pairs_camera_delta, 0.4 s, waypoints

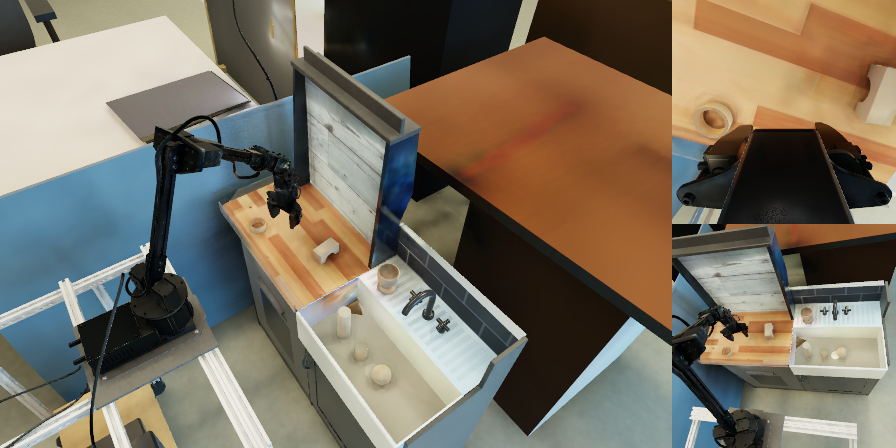R -119 -16 1101, 0 69 73, 80 44 -41, 52. Camera 963, 0 -68 -73

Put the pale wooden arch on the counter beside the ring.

position x=+92 y=+45 z=-28 rotation rx=+0.1 ry=+6.4 rz=+5.9 grip=-5
